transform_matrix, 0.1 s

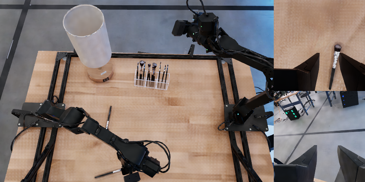R 359 -158 301, 83 46 -32, 33 -86 -38, 25. L -227 89 44, -8 23 -97, -95 -32 0, 25. Camera -326 35 1025, 42 0 -91, 2 -100 1
right matrix: 0.454 0.328 0.828 0.359 -0.209 -0.865 0.457 -0.158 0.866 -0.381 -0.324 0.301; gripper: 0.025
left matrix: 0.313 -0.946 -0.079 -0.227 -0.918 -0.323 0.230 0.089 -0.243 0.001 -0.970 0.044; gripper: 0.025

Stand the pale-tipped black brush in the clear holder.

right matrix: 0.454 0.327 0.829 0.359 -0.209 -0.865 0.456 -0.159 0.866 -0.380 -0.324 0.301
left matrix: 0.271 -0.958 -0.096 -0.252 -0.901 -0.287 0.325 0.116 -0.339 -0.001 -0.941 0.045
